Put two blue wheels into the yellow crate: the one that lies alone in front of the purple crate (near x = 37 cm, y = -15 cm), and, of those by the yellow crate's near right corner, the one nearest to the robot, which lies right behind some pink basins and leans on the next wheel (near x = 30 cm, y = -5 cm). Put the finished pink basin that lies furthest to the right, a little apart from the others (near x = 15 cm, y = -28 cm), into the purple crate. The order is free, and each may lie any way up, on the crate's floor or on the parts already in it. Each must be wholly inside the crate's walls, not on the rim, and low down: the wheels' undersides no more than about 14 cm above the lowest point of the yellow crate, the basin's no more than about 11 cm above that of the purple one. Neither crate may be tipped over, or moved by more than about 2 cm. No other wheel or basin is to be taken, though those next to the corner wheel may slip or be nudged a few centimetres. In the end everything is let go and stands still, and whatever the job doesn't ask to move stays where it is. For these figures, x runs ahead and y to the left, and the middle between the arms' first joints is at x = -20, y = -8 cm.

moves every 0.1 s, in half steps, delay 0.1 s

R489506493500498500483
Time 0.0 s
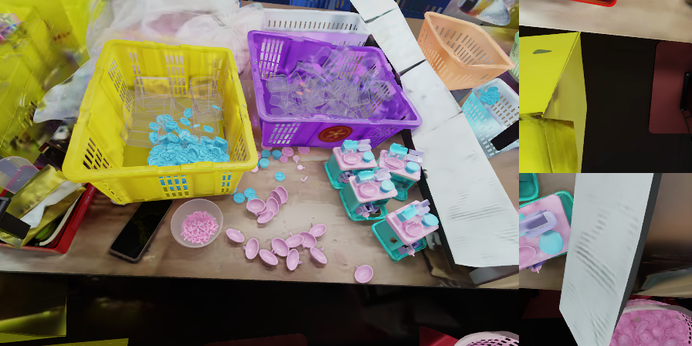C556 R626576319501600503600498506088e667544285 L402603280502600498600498509087e378575240

R479508486500494498483
R454520470500486500488e498498500
R435530459500482500500e496498500
R422542447498478498500
R408546442500476498500
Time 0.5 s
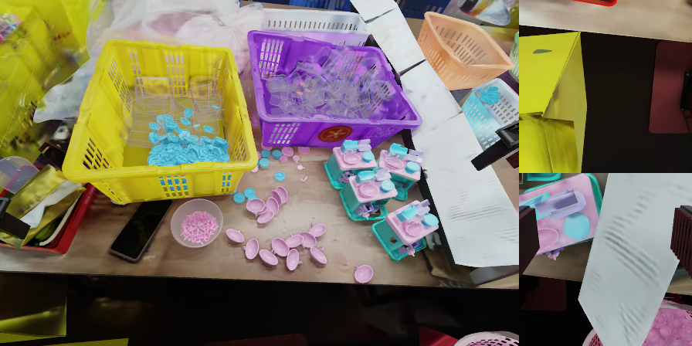C556 R612584310501600502599499516068e664547285 L402603280502600498600498509087e378575240

R404552442500472500500e459516507
R406556442500472500500e465510505
R414564445498474498500
R416570447498474498500
R418578449500474500500
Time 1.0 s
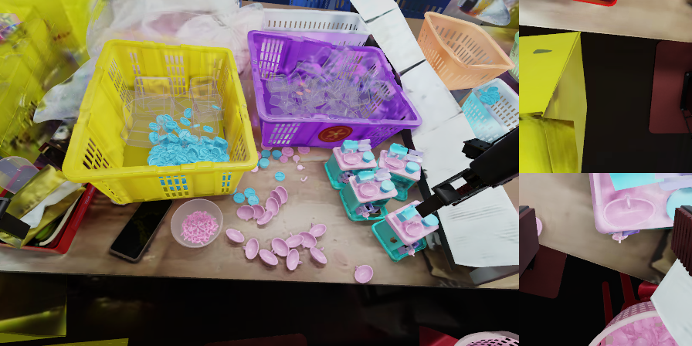C556 R590598296500600500593500536068e654553286 L402603280502600498600498509087e378575240

R422584451500474500500e459536487
R435580459500476500500e469528487
R447574466500478500500
R464552479500486498500
R479534488500492498500
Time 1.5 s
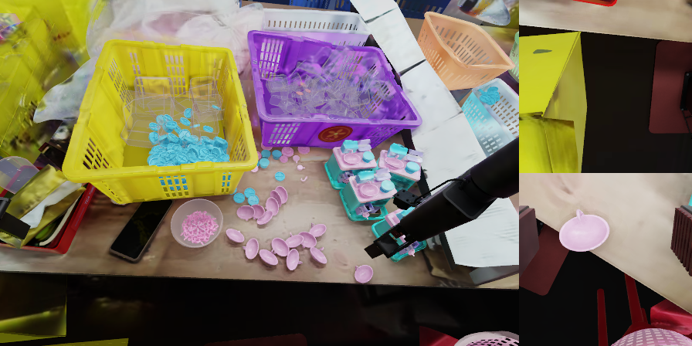C556 R572618285499600499584501555068e644562282 L402603280502600498600498509087e378575240

R492516497
R502502504e503490506
R505498506e505488506
R505498506
R503496506
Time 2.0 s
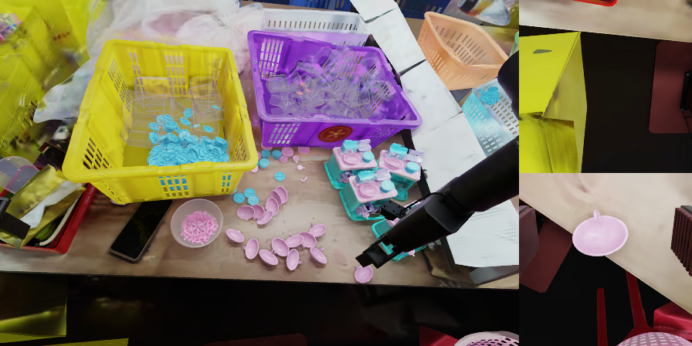C556 R570622283499600499582501557068e643564281 L402603280502600498600498509087e378575240

R503496506
R504498504
hold
hold
hold
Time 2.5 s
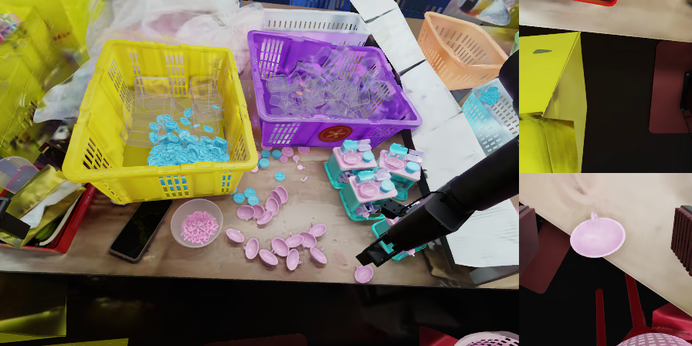C556 R570621283499600499582501557068e644564281 L402603280502600498600498509087e378575240

hold
R503512492500494500500
R507522485500488500500
R512544471500478500500
R517560461500470500500
R517560467500478500500e535500487
R512554479500486498500e529496492
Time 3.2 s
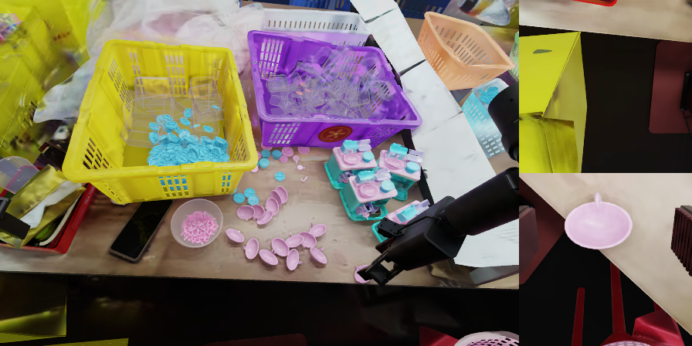C556 R572631278499600499571501570068e648565278 L402603280502600498600498509087e378575240

R509550489500492498500
R505548492500496500500
R504540496
R502534498
R500520498498500500495e503490506
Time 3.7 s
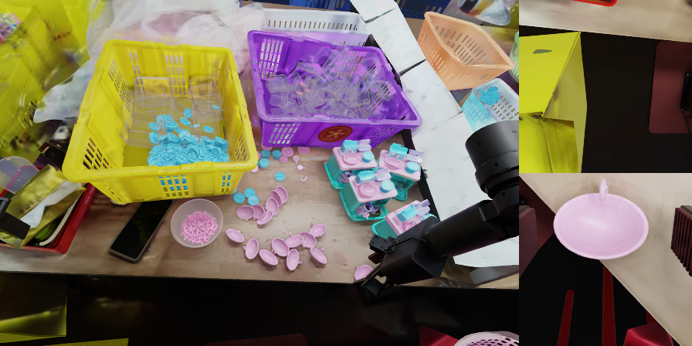C556 R573643276499600500567500574068e652566276 L402603280502600498600498509087e378575240

R502508498498500500495e503482512
R502500502500500500495
R500500502500500500492
R500500500500500500492
R500500500500500500492
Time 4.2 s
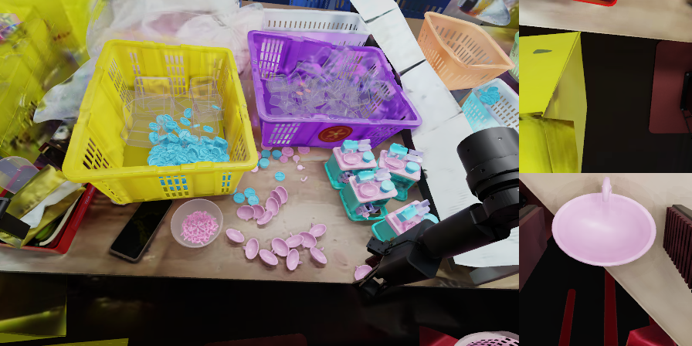C556 R573644275499600499567501574055e653565277 L402603280502600498600498509087e378575240

R500500500500500500492
R500500500500500500492
R500484500500500500492
R500468500500500500492
R498444504502502500495
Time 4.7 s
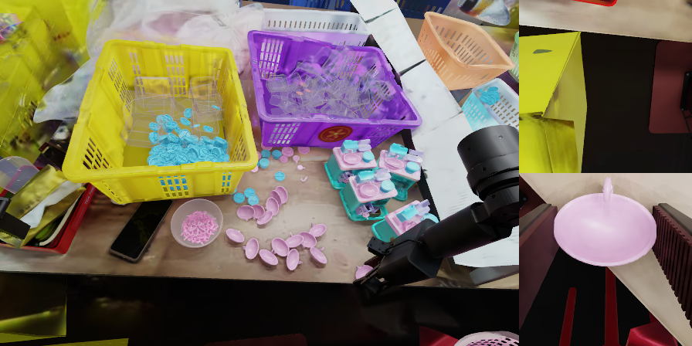C556 R574642275500600498567501574048e653561279 L402603280502600498600498509087e378575240

R491424509504504502495
R476416520507506509506e494428550
R468414529509510511500e504374569
R479434532507506507500e502398548
R486456523506504504500
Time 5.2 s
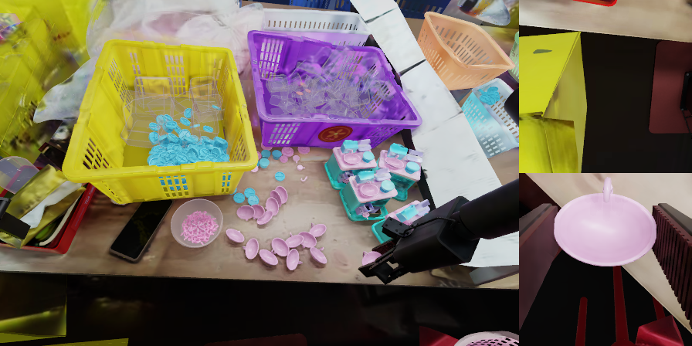C556 R568621280493600504572502570048e652547288 L402603280502600498600498509087e378575240

R493478511
R498494502e502482506
Re502484504
hold
hold
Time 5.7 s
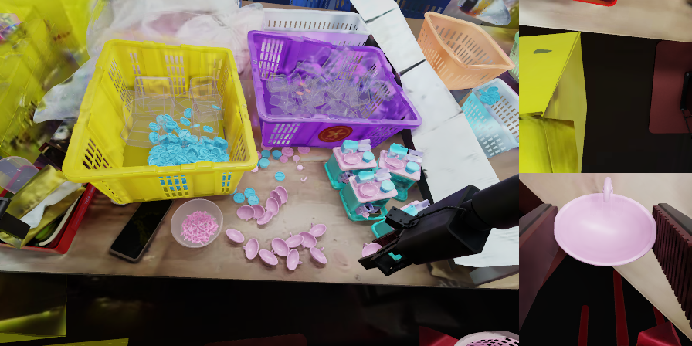C556 R567619281493600505573502569048e652540291 L402603280502600498600498509087e378575240

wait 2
R495490514502502502500
R490480529504504504500
R481460561505506508500
R471442586507508513500
R465428606511512515500e509450511
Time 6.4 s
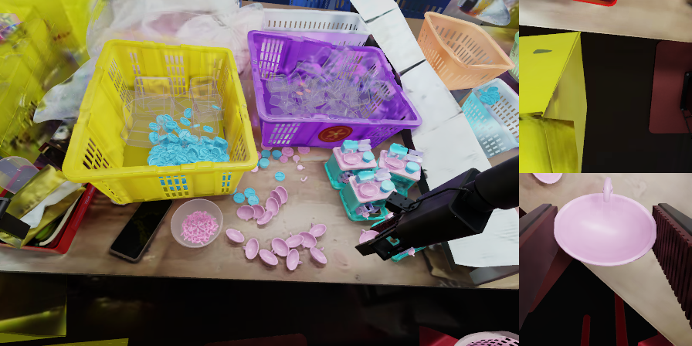C556 R564612292488599509575503566048e653536292 L402603280502600498600498509087e378575240

R463424609511512515500e503454510
R462422619511512515500
R462424619511512515500
R464430623511514517500
R464438623511514517500
